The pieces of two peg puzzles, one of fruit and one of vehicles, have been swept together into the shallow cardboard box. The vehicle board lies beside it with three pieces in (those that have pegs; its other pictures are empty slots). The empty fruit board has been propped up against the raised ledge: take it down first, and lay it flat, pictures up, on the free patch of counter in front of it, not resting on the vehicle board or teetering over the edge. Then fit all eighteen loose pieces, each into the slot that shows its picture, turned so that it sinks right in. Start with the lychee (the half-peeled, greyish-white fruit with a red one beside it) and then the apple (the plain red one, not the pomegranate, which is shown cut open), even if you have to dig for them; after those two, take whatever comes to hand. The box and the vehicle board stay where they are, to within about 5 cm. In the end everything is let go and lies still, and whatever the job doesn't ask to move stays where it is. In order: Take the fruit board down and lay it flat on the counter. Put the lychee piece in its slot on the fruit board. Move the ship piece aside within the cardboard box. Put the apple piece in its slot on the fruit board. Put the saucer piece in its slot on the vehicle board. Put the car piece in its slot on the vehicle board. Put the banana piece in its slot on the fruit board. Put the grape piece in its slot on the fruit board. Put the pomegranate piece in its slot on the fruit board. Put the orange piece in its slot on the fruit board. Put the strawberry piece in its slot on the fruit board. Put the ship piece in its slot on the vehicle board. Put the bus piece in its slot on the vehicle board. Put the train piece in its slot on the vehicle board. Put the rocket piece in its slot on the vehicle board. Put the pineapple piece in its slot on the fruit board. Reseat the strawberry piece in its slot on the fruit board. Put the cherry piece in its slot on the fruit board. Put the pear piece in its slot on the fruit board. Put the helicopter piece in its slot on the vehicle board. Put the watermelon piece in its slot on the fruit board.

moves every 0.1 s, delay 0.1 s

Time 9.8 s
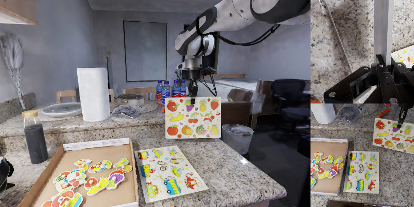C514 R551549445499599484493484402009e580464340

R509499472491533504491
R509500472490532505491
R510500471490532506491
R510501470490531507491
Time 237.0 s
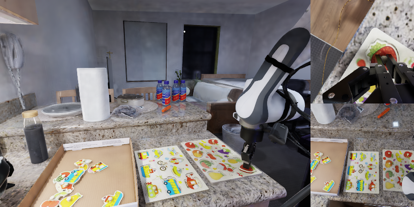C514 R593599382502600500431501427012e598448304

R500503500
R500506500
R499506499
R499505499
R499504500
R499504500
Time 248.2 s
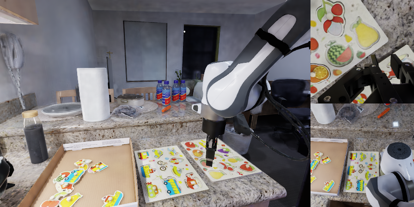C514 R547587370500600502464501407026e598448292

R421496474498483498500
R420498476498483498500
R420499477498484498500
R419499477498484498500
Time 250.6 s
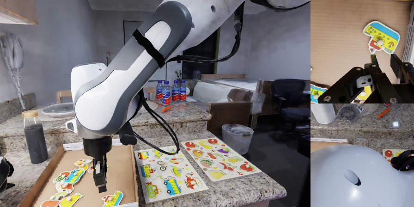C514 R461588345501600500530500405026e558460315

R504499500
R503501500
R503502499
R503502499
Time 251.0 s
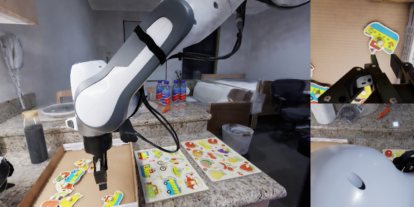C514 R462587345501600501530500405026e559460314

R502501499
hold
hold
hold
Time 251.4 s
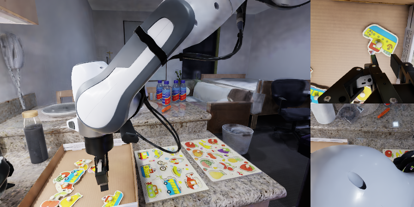C514 R463588345502600500530500405026e559460314

hold
R498501500
R498501500
R498501500
R498501500
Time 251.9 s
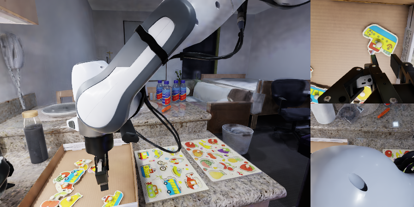C514 R463587345501600501530500405026e559459314

hold
hold
R501506501
R504512502
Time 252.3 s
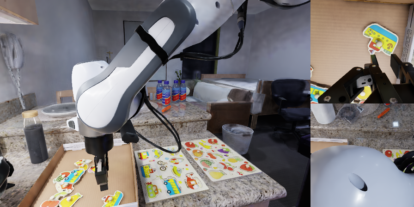C514 R463587345501600501530500405026e559460314

R507523504
R509532505
R506535505
R503535504
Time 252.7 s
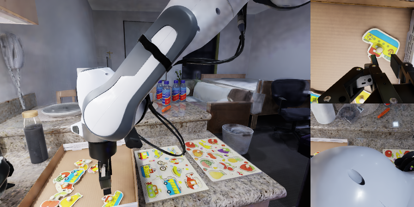C514 R465592345501600501531500405026e558460315

R499527504
R498520504
R497512504
R497507504
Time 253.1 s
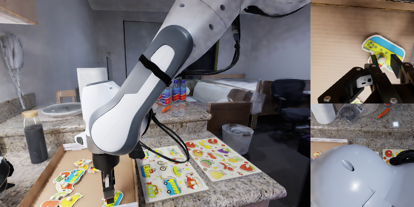C514 R466600345501600500531500405026e556462318

R497504504
R497503504
R497503503
R496503502
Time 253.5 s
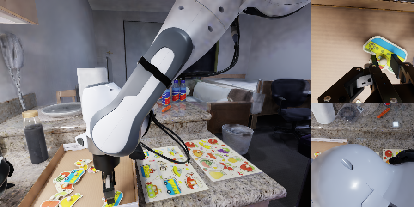C514 R466600346501600500530500405026e555463318

R496502501
R496501500
R497500500
hold
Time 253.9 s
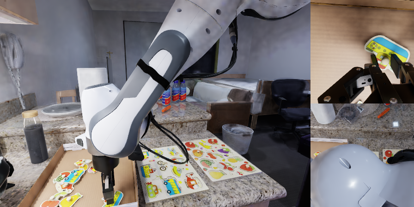C514 R465601346501600501530500405026e555463318

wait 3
R502500499
R502500499
R502500499
R502500499
R502500499
R502500499500500500473
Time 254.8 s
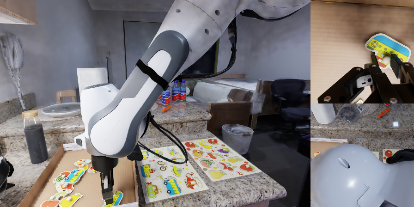C514 R465601346501600501530500405026e554464318

R502500499500500500473
R502500499500500500476
R502500499500500500487
R502500499500500500487
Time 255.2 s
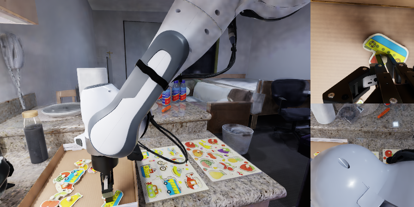C514 R465601346501600501530500405012e554464318

R502500499500500500488
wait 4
R502496499
R502493499
R501482499
R501471500
R500460500
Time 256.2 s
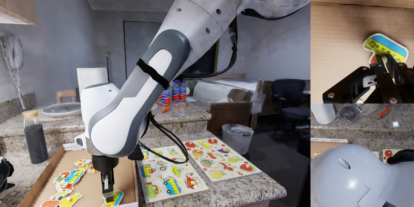C514 R465600346501600501530501405012e555463318

R500453499
R499458498
R499467498
R499479498
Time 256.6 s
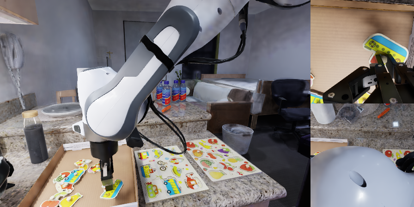C514 R466589346501600503529503404012e559459314

R499489498
R499494498497499500490
R498496498497499501490
R498496498497499501490
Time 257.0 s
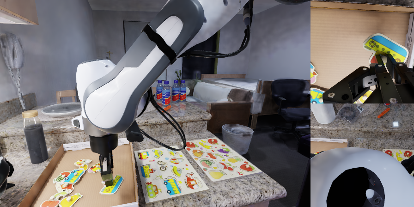C514 R466587346501600503529503404012e561458313

R498496499
R498496500
R498497500
R498498500
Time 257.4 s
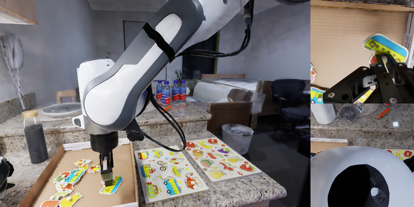C514 R466586346501600501530501405012e562458313

R498499500
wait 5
R501501502500504500490
R503501504500509500490
R508501510500521500490
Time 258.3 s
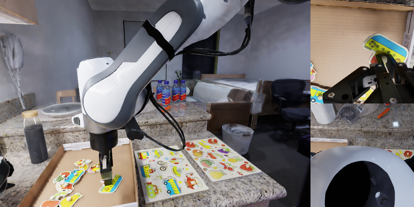C514 R465585346500600501529500404012e562458313

R512501516501532500490
R517501521501543500490
R521500523501550499490
R524500523501554499490
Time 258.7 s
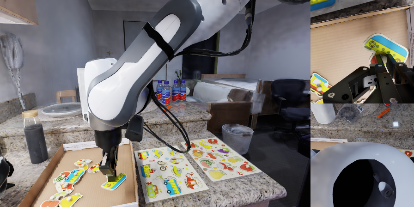C514 R468586351501600500498500400012e562458314

R525499522502556500490
R526499521502557500490
R527499520502557500490
R527499519502557500490
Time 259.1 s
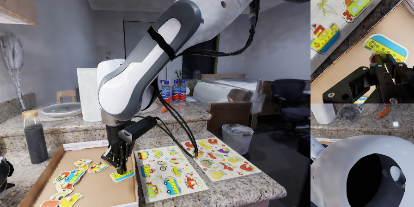C514 R473586359501600500445501416012e564457315

R527499519502556500490
R527499518502556500490
R527499518502557500490
R527499518502557500490
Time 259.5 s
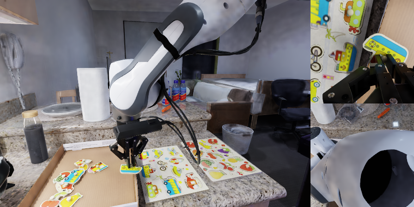C514 R480586367501600500409501459012e566457315

R526499518501557500490
R526500518501557500490
R526500518501557500490
R525500517502553500490
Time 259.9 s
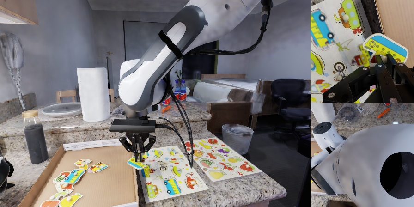C514 R486585374501600500401501515012e567456316

R524500515502549500490
R520510511502541500490
R517519508501535500490
R512532504501525500490
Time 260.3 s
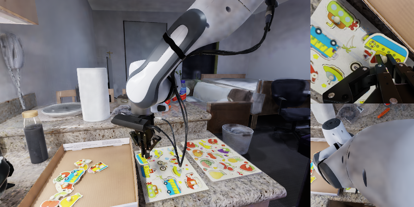C514 R492586380502600500418502558012e568456317

R507543503502517501490
R503542502502510501490
R502536501502506501490
R501523501502504501490
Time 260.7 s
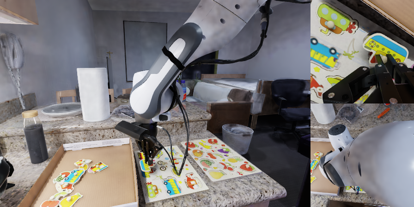C514 R495595380503600500428502569012e565458319

R500512502502503501490
R500506501502503501490
R500504502502503501490
R500504502502503501490
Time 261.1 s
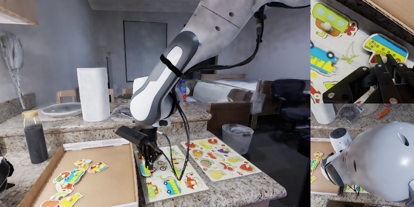C514 R495598380503600500429502570012e563460321

R500504502502503501490
R500504500
R501504499
R501503499
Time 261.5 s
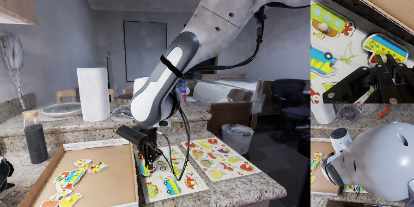C514 R494599381502600501430501572012e563460321

hold
hold
hold
hold
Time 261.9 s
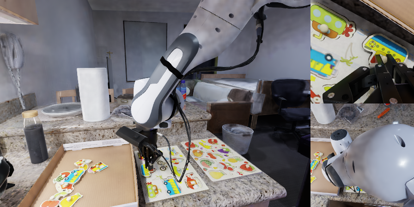C514 R495600381502600501431500572012e563460321

R500500500
R500500499499499499490
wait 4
R501503500
R501506500
R500506500
R500504501
R499502501
R499502501
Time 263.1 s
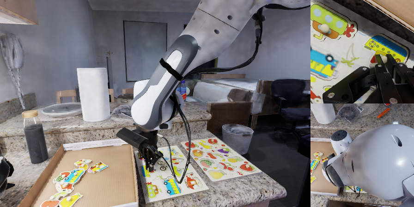C514 R495601380503600501431501572012e562460321

R499502501
R499502501
R499502501
R499502501
R499502501
R499501501
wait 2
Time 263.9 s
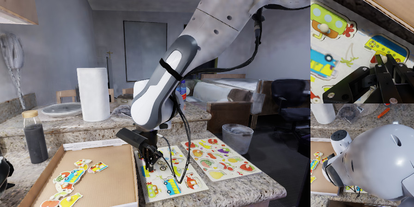C514 R495601381503600501430501571012e562460321

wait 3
R500501500499500500515
R500501500499500500515
R500501500500500500515
R500500500500500500506
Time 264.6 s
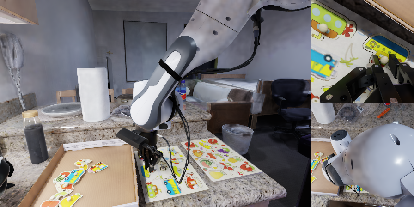C514 R495601381503600500430502571023e562461322

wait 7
R500492500
R500485499
R497467499
R493451498500499500500
R480445497500496501500
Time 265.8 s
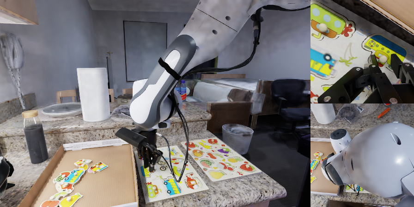C514 R494599381503600500430502571027e562460321

R469447495500493501500
R450463492500488501500
R435479491500485501500
R424493492500482501500
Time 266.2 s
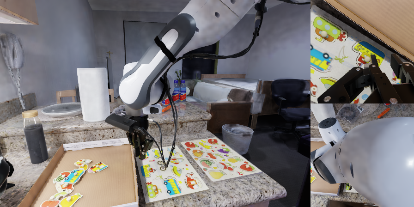C514 R484586380501600500424501565027e563459319

R417502494499481501500
R414507498499481500500
R412507501500481500500
R414506503501482500500
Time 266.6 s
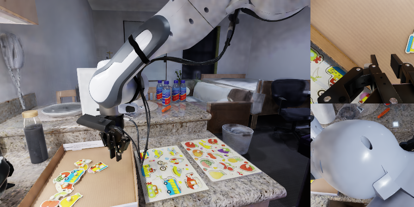C514 R460586376499600498413500550027e553466322

R417504503501482500500
R428502504502485500500
R438501505502487500500
R454499507502490499500
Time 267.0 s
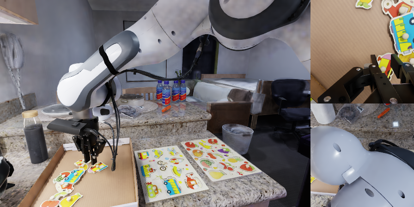C514 R438588374498600497406499534027e541479327

R466497507502493499500
R479495507503496499500
R487493506503497500500
R492492505503498499500
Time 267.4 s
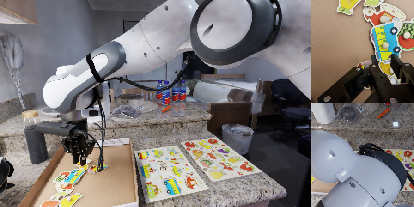C514 R429590374498600496404499528027e535488328

R495491503503499499500
R497491503503499499500
R497492502
R498494501
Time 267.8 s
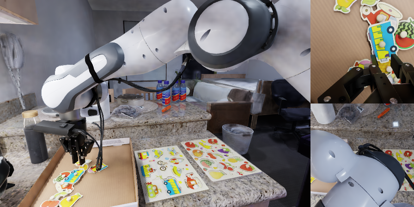C514 R428589375498600497404499527027e534489329

R499496500
hold
hold
R501500502
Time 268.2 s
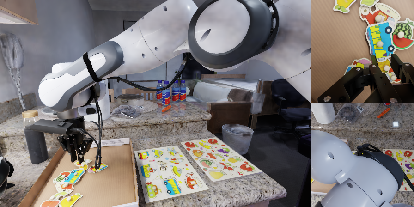C514 R427588375498600499403499526027e534489328

R501500502
hold
hold
hold
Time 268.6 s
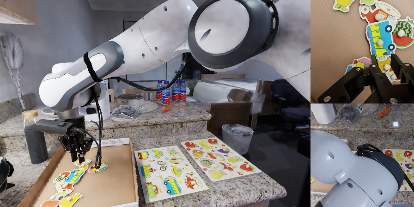C514 R428588376499600499404499527027e534489328

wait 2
R499504497
R498509494499500501500
R497519491499500502500
R496527489499500503500
R495530491500500503500
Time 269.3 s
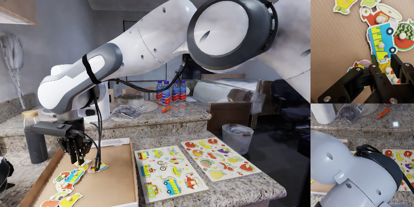C514 R427590374499600499404499527027e533490328

R496530493500500503500
R497523496500500503500
R498516498
R499508499
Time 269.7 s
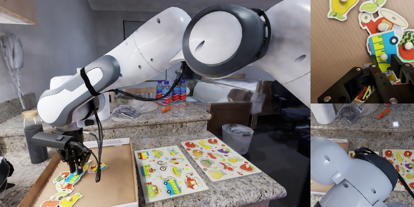C514 R426598372499600499404499527027e531493328

R500504499
R500501499
hold
hold
hold
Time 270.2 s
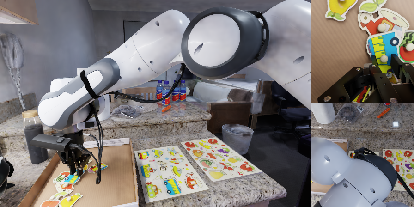C514 R426599372498600499404499527027e531494328

R501501499
R502500499
R503498499
R503498499
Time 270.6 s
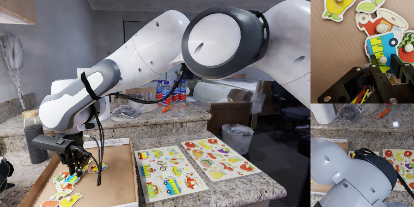C514 R426600372496600499404497527027e531493328

R503498499
R501498499
hold
hold
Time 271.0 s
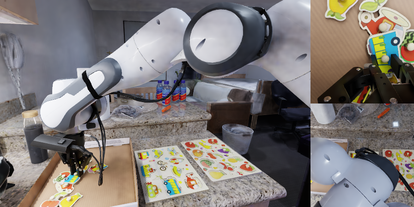C514 R427600372497600499404497527027e532492328

hold
hold
hold
R499500499499500500473
R499500499499500500473
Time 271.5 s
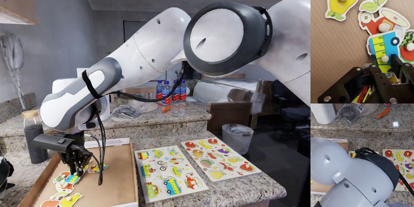C514 R426599372496600499404497527025e532492328

R500501500499500500476
R500501500499500500487
R500501500500500500488
R500501500500500500488
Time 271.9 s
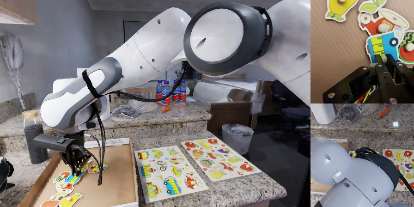C514 R426599372496600499404497527012e532492328

R500501500500500500488
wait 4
R500497500
R500494500
R500484500
R501474500501500499490
R501465500501500497490
R502459500502500495490
R502464500503500495490
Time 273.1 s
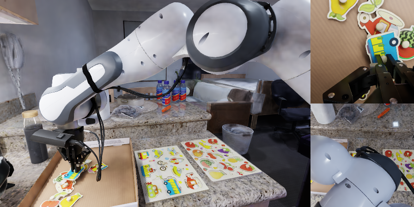C514 R426594372496600499404497527012e533490328

R501472501503500496490
R501484502503500496490
R502492504503500496490
R502496505503501497490
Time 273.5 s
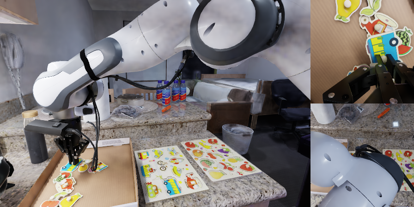C514 R426586371498600498404499527012e534488327

R501497506503501497490
R501498506503501497490
R501497506504501497490
R499498505503500498490
